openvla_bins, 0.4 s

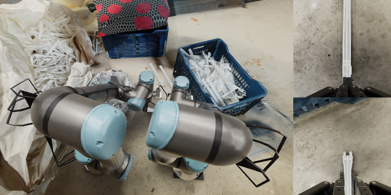R 174 87 1037, 2 52 85, -7 85 -52, 16. L -8 65 1028, -3 52 85, -8 85 -53, 3. Camera 953, 0 -52 -85

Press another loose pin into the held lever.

128 128 128 128 128 128 1 128 130 131 128 128 128 1
